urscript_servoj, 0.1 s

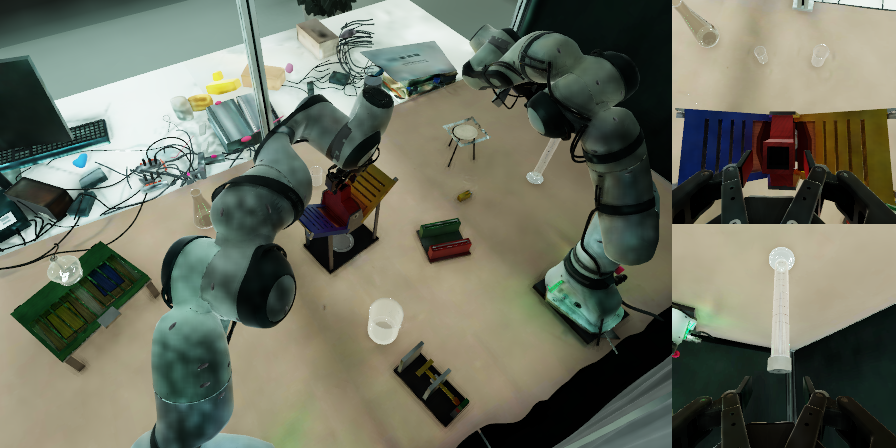R joints 35 35 -55 -99 -16 82 -52, 429 -764 285, -72 -43 -55, 52 -85 0, 61. L joints -35 31 -25 -79 30 110 -76, 488 -19 288, 24 7 -97, 19 -98 -2, 63. Camera -189 381 1154, 52 -29 -80, -49 -87 0
servoj([0.6175, 0.6059, -0.9549, -1.7254, -0.2877, 1.4318, -0.9091]) # right
rq_move(78) # right
servoj([-0.6137, 0.5471, -0.4450, -1.3756, 0.5303, 1.9158, -1.3328]) # left
rq_move(75) # left

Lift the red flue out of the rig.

rq_move(77) # right
servoj([-0.6003, 0.5345, -0.4429, -1.4333, 0.5375, 1.9824, -1.3441]) # left
rq_move(76) # left
